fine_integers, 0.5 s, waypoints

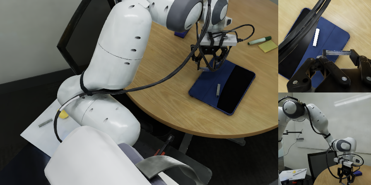R 539 -82 79, -28 -18 -94, -54 84 0, 58. Camera -333 -362 1120, 48 34 -81, 57 -82 0
53851,-8190,7908,7893,-26983,1378,5780

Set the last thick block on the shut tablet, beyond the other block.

60610,-13933,4797,7371,-27065,1193,1755
